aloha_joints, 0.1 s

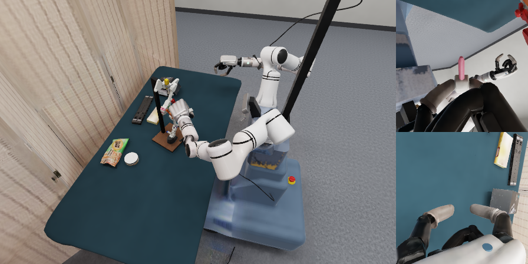R joints -46 -101 90 -105 -19 -39 -108, 284 -375 238, 48 30 -82, 84 9 53, 24, tips 14 95 118, 4 119 150, -8 77 94, -25 82 78, -43 76 77. L joints -45 -56 -26 -103 -71 -40 -215, 357 44 298, -45 -74 -50, 69 -65 33, 17, tips 17 96 113, 44 112 140, 34 76 79, 51 74 70, 61 81 51. Camera 133 785 1053, 15 -63 -76, -97 -24 0
[-0.788, -0.983, -0.451, -1.805, -1.247, -0.695, -3.758, 0.17, 0.017, 0.096, 0.113, 0.044, 0.112, 0.140, 0.034, 0.076, 0.079, 0.051, 0.074, 0.070, 0.061, 0.081, 0.051, -0.812, -1.764, 1.563, -1.834, -0.338, -0.681, -1.881, 0.23, 0.014, 0.095, 0.118, 0.004, 0.119, 0.150, -0.008, 0.077, 0.094, -0.025, 0.082, 0.078, -0.043, 0.076, 0.077]

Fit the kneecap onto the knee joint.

[-0.733, -0.925, -0.449, -1.776, -1.273, -0.783, -3.893, 0.00, 0.017, 0.096, 0.113, 0.044, 0.112, 0.139, 0.034, 0.076, 0.079, 0.051, 0.074, 0.070, 0.061, 0.081, 0.051, -0.812, -1.764, 1.563, -1.834, -0.338, -0.681, -1.881, 0.30, 0.014, 0.095, 0.118, 0.004, 0.119, 0.150, -0.008, 0.077, 0.094, -0.025, 0.082, 0.078, -0.043, 0.076, 0.077]
